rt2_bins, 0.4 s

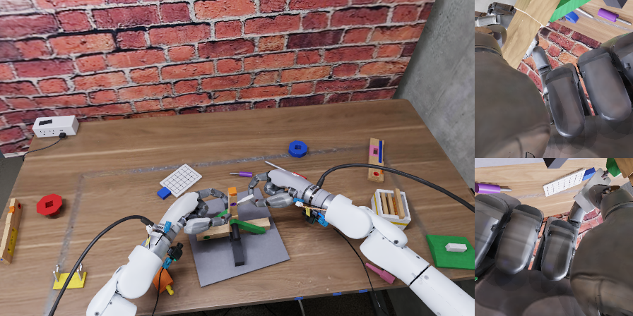R 526 -44 123, 2 75 -66, -100 3 0, 7, tips -51 -157 226, -50 -171 226, -26 -147 132, -5 -150 127, 11 -158 120. L 490 26 139, 2 -87 -49, 100 2 0, 32, tips -74 147 217, -73 188 217, -34 149 119, -14 153 120, 4 157 115. Camera 41 66 873, 64 -10 -76, -15 -99 0

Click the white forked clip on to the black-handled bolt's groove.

0 128 128 128 128 128 128 255 128 128 128 128 128 128 128 128 128 128 128 128 128 128 128 128 121 124 130 128 130 161 128 128 128 128 128 128 128 128 128 128 128 128 128 128 128
